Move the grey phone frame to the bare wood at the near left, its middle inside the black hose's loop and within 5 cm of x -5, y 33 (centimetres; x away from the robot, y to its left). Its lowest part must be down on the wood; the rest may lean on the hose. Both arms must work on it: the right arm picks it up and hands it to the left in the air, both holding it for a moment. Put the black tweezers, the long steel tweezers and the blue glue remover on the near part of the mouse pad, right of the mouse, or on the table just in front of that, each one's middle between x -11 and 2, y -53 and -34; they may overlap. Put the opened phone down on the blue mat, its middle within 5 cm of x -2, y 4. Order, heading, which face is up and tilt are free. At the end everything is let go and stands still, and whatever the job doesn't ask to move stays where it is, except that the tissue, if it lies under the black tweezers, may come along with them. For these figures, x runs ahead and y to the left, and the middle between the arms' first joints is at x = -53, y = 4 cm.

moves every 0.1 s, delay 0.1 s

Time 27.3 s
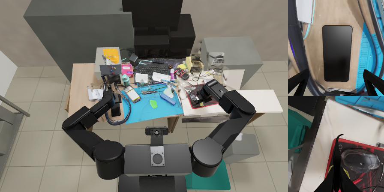C560 R599786394483598493455498589009e626699340 L436784395497599517598500518088e392723330

R539504495498498497492
R540505496499499497492
R540505496499498497492
R534510497499498497492
R529517499499499497492
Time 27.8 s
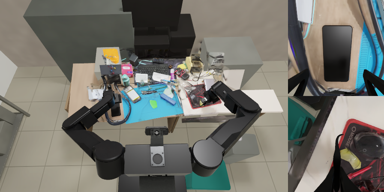C560 R613787393484598492448499586009e627694339 L436784395497599517598500518088e392723330

R521524497
R516527496498502497492
R510528494497501498492
R504519497
R505515498
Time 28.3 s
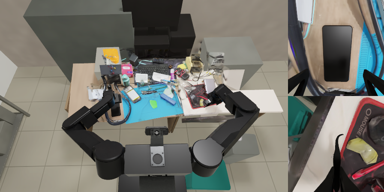C560 R619793393484598492449498586009e626697340 L436784395497599517598500518088e392723330

R506515498
R506517496498501498492
R504517495498500498492
R503515497
R503515497
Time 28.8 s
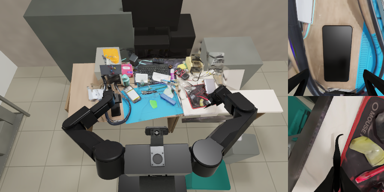C560 R621797393484598493449498586009e625699341 L436784395497599517598500518088e392723330

R504515497498500498492
R504513496497500498492
R503510497498500498492
R502508498
R501508497
